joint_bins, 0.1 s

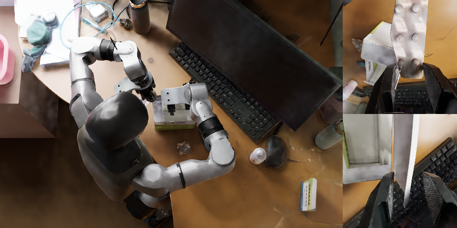R joints -96 -44 77 -10 11 17 62, 272 21 141, 10 35 -93, 54 77 34, 31. L joints -60 67 -41 -24 6 -60 -84, 187 96 126, 5 -28 -96, 41 88 -23, 31. Camera -62 -281 1528, 18 20 -96, 74 -67 0

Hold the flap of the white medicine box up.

127 128 128 128 128 129 128 43 128 128 128 128 128 128 128 64
